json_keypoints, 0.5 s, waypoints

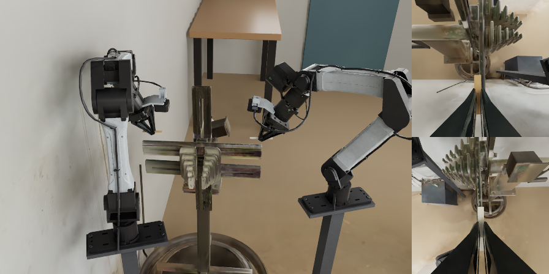R 177 -131 1113, 19 50 -85, 93 -36 1, 10. L 298 192 1115, -11 -42 -90, -94 33 -4, 10. Camera -839 306 1763, 83 -21 -51, -25 -97 0
{"right": {"points": [153.7, -190.5, 1214.5, 163.2, -125.6, 1112.9, 190.9, -136.3, 1113.0]}, "left": {"points": [310.7, 241.7, 1223.1, 283.4, 196.8, 1114.2, 311.8, 186.9, 1115.3]}}

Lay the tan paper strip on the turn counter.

{"right": {"points": [214.0, -195.3, 1249.0, 224.3, -136.1, 1144.2, 249.7, -145.3, 1145.0]}, "left": {"points": [383.7, 191.3, 1216.3, 357.3, 121.4, 1121.4, 383.4, 112.3, 1124.9]}}
